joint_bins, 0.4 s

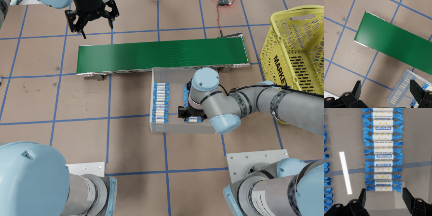R joints 110 -91 141 -139 -90 26, 270 -126 30, -3 0 -100, -10 -99 0, 70. L joints -96 -90 -89 -91 93 -32, 477 199 342, -1 5 -100, 43 -90 -5, 89. Camera -38 20 897, 39 -2 -92, -6 -100 -1

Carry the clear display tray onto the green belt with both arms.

119 111 109 162 127 119 200 128 128 128 128 128 128 255
